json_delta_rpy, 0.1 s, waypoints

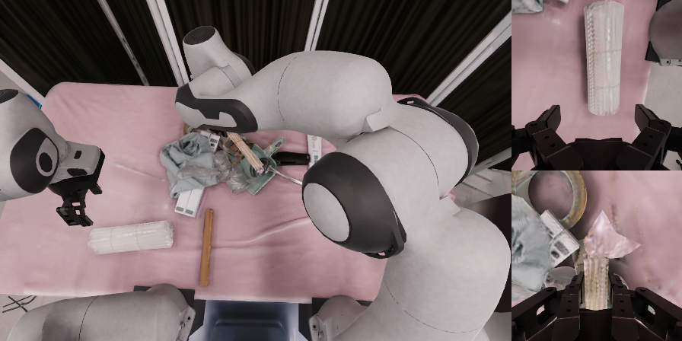R 524 105 107, -9 -12 -99, 62 -78 4, 25. L 240 412 175, -29 -5 -96, -94 -16 29, 85. Camera 89 4 855, 38 1 -93, 6 -100 1

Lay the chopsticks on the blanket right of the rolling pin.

{"right": {"position": {"x": -67.9, "y": -17.7, "z": 7.0}, "rotation": {"roll": 1.7, "pitch": -0.5, "yaw": -6.8}, "grip": 0.01}, "left": {"position": {"x": 0.4, "y": -0.3, "z": 0.1}, "rotation": {"roll": 0.1, "pitch": 0.0, "yaw": -0.4}}}
